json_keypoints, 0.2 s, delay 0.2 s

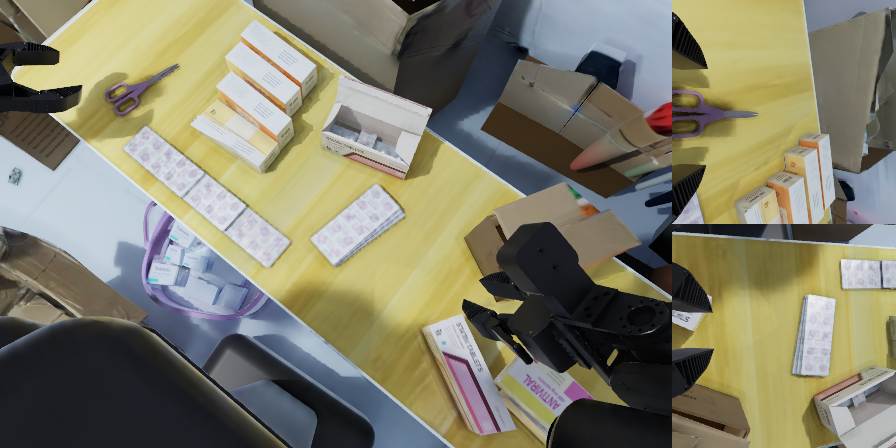R 333 -159 192, 7 42 -90, 98 -17 0, 30. L 315 562 116, 77 -28 -58, -34 -94 0, 77. Camera 177 -41 756, 23 15 -96, 54 -84 0
{"right": {"points": [324.7, -209.5, 300.6, 308.8, -154.8, 192.1, 357.8, -163.4, 192.0]}, "left": {"points": [222.8, 595.5, 185.0, 298.2, 516.4, 115.5, 331.4, 607.9, 115.6]}}

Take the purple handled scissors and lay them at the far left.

{"done": true}
